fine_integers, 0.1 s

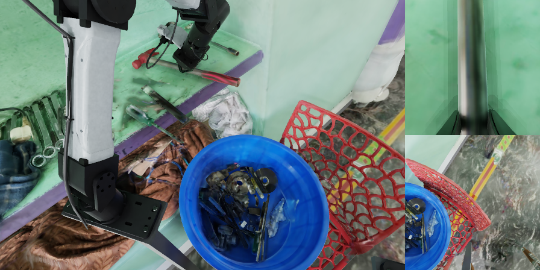R 276 -325 307, 47 1 -88, -1 -100 -2, 98. L 452 288 20, 22 57 -79, 96 -25 9, 20. Camera -81 -4 410, 56 30 -77, 30 -94 -15
27595,-32462,30660,-30314,210,-7642,9820,45203,28791,2018,-21134,-16805,-7966,1952

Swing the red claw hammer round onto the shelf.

27614,-32461,30680,-30308,213,-7659,9820,48491,32884,3311,-18364,-19154,-8272,784
